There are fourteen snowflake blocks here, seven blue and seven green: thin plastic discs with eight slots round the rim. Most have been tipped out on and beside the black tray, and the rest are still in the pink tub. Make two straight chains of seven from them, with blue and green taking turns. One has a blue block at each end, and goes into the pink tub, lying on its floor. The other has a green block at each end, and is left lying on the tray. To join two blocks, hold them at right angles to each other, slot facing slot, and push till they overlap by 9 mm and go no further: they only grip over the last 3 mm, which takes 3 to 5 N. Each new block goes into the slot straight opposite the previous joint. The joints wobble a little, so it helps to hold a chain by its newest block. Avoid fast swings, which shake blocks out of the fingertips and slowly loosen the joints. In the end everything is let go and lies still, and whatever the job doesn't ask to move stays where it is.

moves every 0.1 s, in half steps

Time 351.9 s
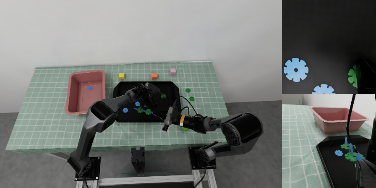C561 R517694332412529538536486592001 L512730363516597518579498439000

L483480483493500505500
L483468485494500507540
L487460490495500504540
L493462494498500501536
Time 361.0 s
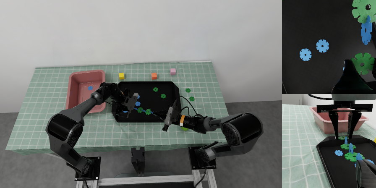C561 R517694332412529538536486592001 L485706345531595508468518407032

L512498493496500500500
L510498494
L507498497
hold
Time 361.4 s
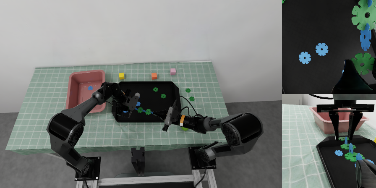C561 R517694332412529538536486592001 L486706345531595506468517407032

hold
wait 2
L501500497
L505498496498500501500
L505498496
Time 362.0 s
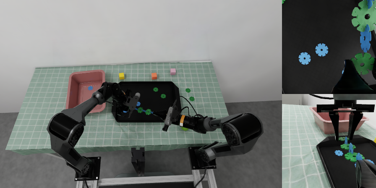C561 R517694332412529538536486592001 L487706345531595506468516407032

L506498498
L504498499
L506498498498502501500
L504498499
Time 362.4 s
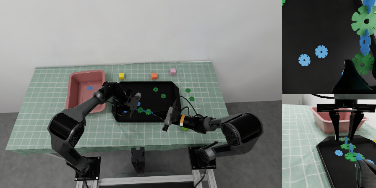C561 R517694332412529538536486592001 L488705344531595505467515407032

L504498499
hold
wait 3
L504500499
L509498496
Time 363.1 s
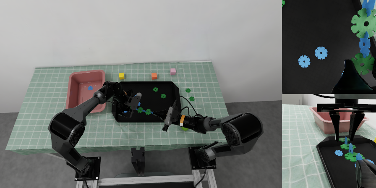C561 R517694332412529538536486592001 L488705344530595504467515407032

L511496496
L513496495
L513496495
L515494494
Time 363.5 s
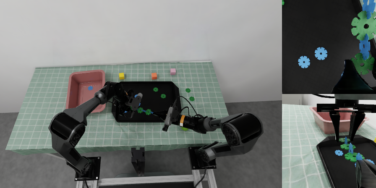C561 R517694332413529538536486592001 L489705344529596505467515407032

L515494494
L513494495
L511496496
L511496496
L511496496
L511496496
L509496496
L509496496
L506496498
L502498499
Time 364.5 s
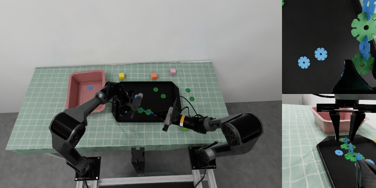C561 R518694332413530539536486592001 L489705343529596504467514407032

L502498499499500498517
L502498499499500498517
L500498500499500498510
L490502506
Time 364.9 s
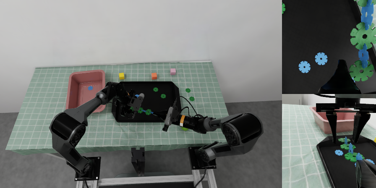C561 R518694332413530539536486592001 L492705342531595504467514407047

L485502506
L487502505
L464494512
L440488521
R500500500518494491500 L429486528500492500500
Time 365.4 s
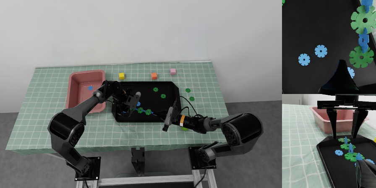C561 R518694332413529539536485592001 L486704345530595504467514407047

R502498499537490484500 L434486530498482501500
R504498499564480471500 L429484538494456500500
R504498499582476463500 L420482548491434499500
R505500496591472458500 L409482559489416500500
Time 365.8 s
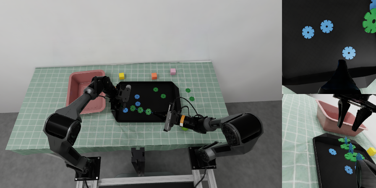C561 R517694331412529539521451584001 L474702352529595507492510401047

R507500495595470456500 L404484563488412503500
R509502494595470456500 L403488564488412503500
R510502494595470456500 L402496562486412503500
R510502494595472456500 L402506562484410502500
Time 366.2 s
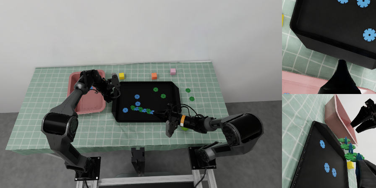C561 R518694331412528538492412547001 L459699363524596514540504408047

R510502494593472457500 L401510560484410502500
R509502494580476462500 L401514560484410504500
R509502496569480467500 L401518560486410503500
R509504494541488479500 L404522561486410503500
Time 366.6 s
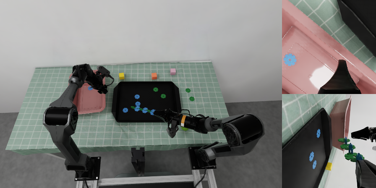C561 R519694331412528538471404503001 L444701373515598516579498439047

R507504497519496488500 L403526559486410503500
R507504495507500495500 L405534559486410503500
R507504495 L404538557484410504500
R507504495 L407548554484410504500
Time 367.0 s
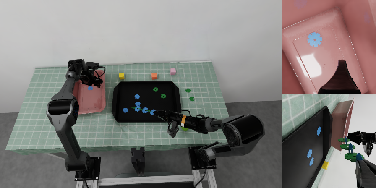C561 R519694331412528538468405497001 L429707384507599513599495485047

R505504496 L410554550486410503500
R504502499 L421564544488424503500
R504502500 L431570538491438504500
L449564524495462504500
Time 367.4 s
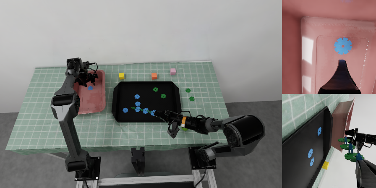C561 R519695331412529538468405497001 L418718391502600508597496526047

L467554515497480503500
L480532508500492504500
L485514510
L487502510506498504500
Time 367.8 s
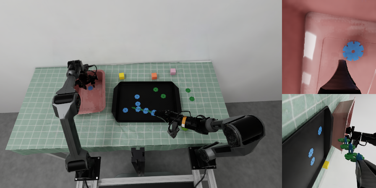C561 R520695331412529538468405497001 L417723391502600505595497531047

L487500510
L488500507
L489500504
L492500501
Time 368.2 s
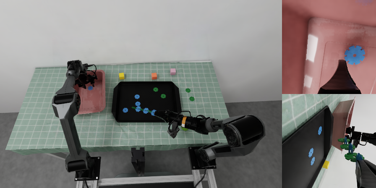C561 R520695331412529539468405497001 L415723392500600507595497531047

hold
hold
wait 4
L501506502497500499500
L501512502
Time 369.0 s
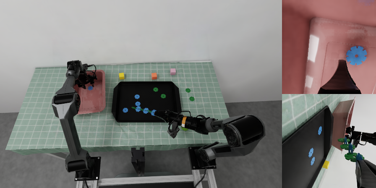C561 R520695331412529539468405497001 L415724392500600507595498531047

L501522502494500500500
L503528501492500501500
L503536501494500500500
L504540499
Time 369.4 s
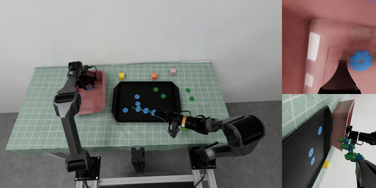C561 R520695331412529539468405497001 L414728392500600504595499532047

L504534499
L504528500
L504522500
L504522500
L504522500
L504522499
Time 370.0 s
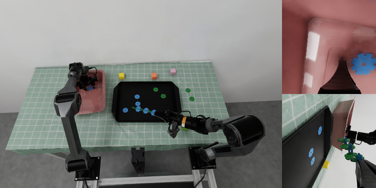C561 R520695331412529539468405497001 L414730392500600504595499532047

L504522499497502499478
L504522499497502499478
L507522497497502499489
L507520497497502499494
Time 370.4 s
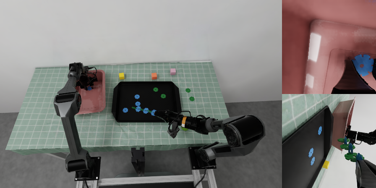C561 R520695331412529539468405497001 L414730392499600505595499532031

L506520498497502499494
L505520496497502499494
L505520496497502499504
L505520496
L505520496
L505520496
L505520496
L505520496
L505520496
L505520496
L505498496
L503478497
L513452490499516498500
L526428483504532499500
L541404473512556497500
L558392467518574497500
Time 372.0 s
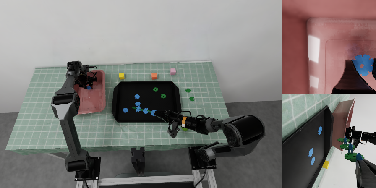C561 R520695331412529539468405497001 L416721389500600507599499514031

L572398459520586496500
L579404460523590498500
L586416456523590498500
L591426452523590498500
